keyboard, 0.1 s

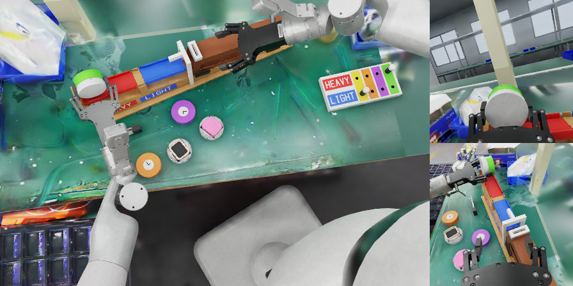R 21 754 380, -90 42 -9, -9 0 100, 70. L -271 781 305, -36 -20 91, 89 22 40, 61. Camera 948, 0 97 22, 100 0 0

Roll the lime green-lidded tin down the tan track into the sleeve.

L> f2 w1 x11
